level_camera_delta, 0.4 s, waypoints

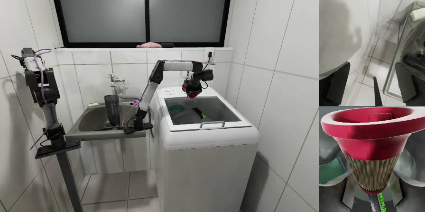R 236 341 1061, -3 68 73, 99 -8 11, 57. L -720 242 930, -36 57 74, 90 0 44, 87. Camera 535, 0 38 93, 100 0 0

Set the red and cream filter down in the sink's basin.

R346506503502499495460 L500500500
